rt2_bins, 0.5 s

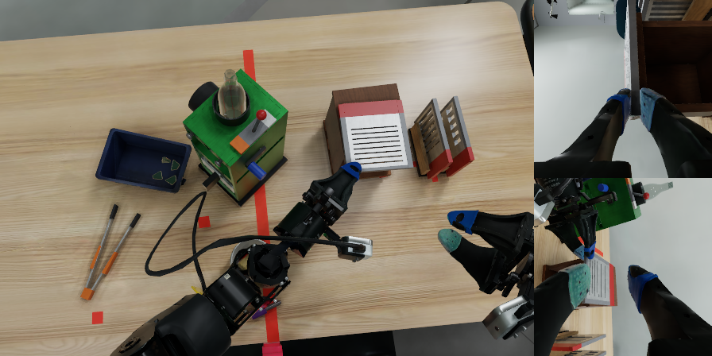R 221 -232 242, 58 80 -18, 38 -7 92, 29. L 335 -152 137, 67 -74 -4, -2 3 -100, 7. Camera 149 0 813, 26 -3 -96, -10 -99 0

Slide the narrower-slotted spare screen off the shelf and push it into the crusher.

0 128 128 128 128 128 128 174 106 140 154 128 127 118 255
